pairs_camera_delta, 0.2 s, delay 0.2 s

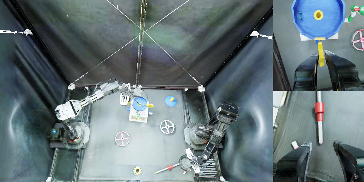R 320 508 1070, -50 53 68, -32 -85 42, 39. L -52 65 1070, 26 47 84, -12 88 -46, 8. Camera 1236, 3 -46 -89

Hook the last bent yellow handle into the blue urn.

R: position x=+0 y=+0 z=+0 rotation rx=-0.1 ry=+0.0 rz=+0.1 grip=+1 | L: position x=+3 y=+1 z=+0 rotation rx=-0.2 ry=+0.0 rz=-0.2 grip=-8
